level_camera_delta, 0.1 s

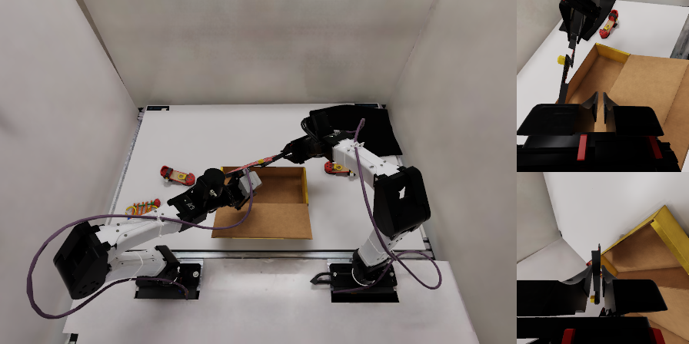R 84 786 587, -37 78 51, 35 63 -69, 15. L -32 778 439, 76 37 53, 48 21 -85, 11. Camera 946, -2 84 54, 100 2 0

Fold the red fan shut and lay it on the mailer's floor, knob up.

R495471526535504504485 L489498509493495495511
